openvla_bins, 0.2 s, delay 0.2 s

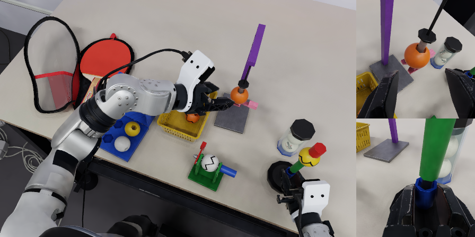R 255 125 648, -7 -72 69, 100 -6 3, 21. L 92 -48 592, 83 -7 56, 48 59 -65, 50. Camera 687, 0 -48 -88

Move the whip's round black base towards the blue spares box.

115 119 135 129 122 117 0 128 128 128 129 129 130 153
